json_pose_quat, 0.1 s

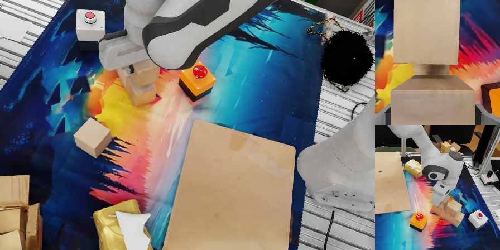R 528 -24 122, -2 1 -100, -68 -73 1, 58. Camera 372 437 737, 1 -49 -87, -93 -32 17
{"arm": {"position": [0.528, -0.024, 0.122], "rotation": [0.001, -0.931, 0.364, 0.011], "gripper": 0.058}}

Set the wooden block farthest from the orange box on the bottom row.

{"arm": {"position": [0.543, -0.030, 0.107], "rotation": [0.002, -0.928, 0.372, -0.003], "gripper": 0.017}}
